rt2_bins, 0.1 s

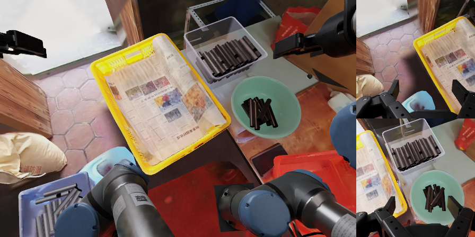R 369 -311 431, 47 -1 -88, 0 -100 2, 88. L 381 320 441, 49 1 -87, -1 -100 -2, 87. Camera 79 0 752, 38 -5 -92, -6 -100 3

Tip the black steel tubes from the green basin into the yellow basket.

0 130 126 125 128 130 128 0 128 128 128 128 128 128 1
